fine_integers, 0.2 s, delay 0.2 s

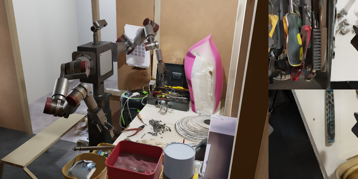R 312 -589 143, 14 39 -91, 94 -34 0, 81. L 451 233 182, 25 -4 -97, -1 -100 4, 81. Camera 902 -1736 881, -32 88 -34, 94 35 0
31246,-58919,14340,-23370,-16392,-5036,8129,45084,23278,18230,30790,-36,3856,8082

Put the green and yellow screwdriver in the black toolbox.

done
